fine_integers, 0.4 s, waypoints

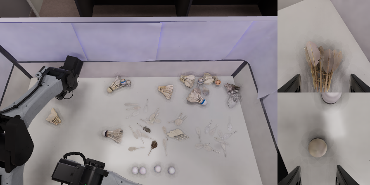R 147 164 48, 5 26 -96, 96 -26 -2, 42. L 509 353 45, 29 61 -74, 90 -43 0, 56. Camera 142 -10 763, 43 -1 -90, -1 -100 0
14663,16373,4760,-23475,-17888,-2996,4184,50944,35313,4464,-22162,-13969,-8544,5613

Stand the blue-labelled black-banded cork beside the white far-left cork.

16031,11631,10385,-23960,-17064,-3331,4182,51072,35865,1803,-22330,-13707,-8310,5562
